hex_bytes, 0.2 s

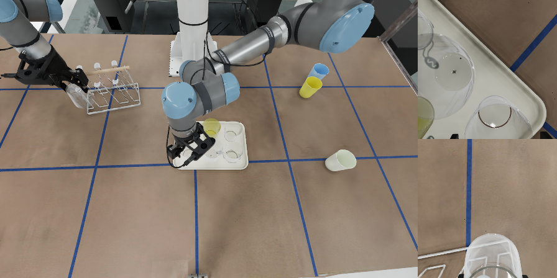R -479 553 445, 0 100 0, -100 0 -3, 65. L -52 625 243, 0 100 0, -70 0 -71, 88. Camera 704, 4 91 41, 100 -5 0

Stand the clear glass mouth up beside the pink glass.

8017FE6D0800800800B947B280C5EB75F7A285100F
